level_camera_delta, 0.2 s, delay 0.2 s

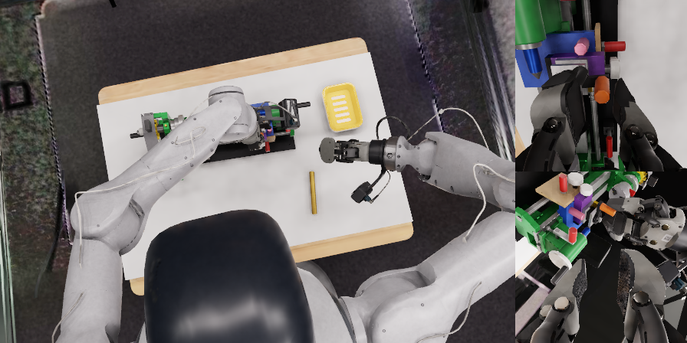R 164 1162 228, -90 42 14, -44 -85 -30, 27. L 9 1210 273, 27 96 5, 13 1 -99, 20. Camera 1361, 0 99 15, 100 0 0

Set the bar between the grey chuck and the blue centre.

R482531497494523505499 L497489500500500500499
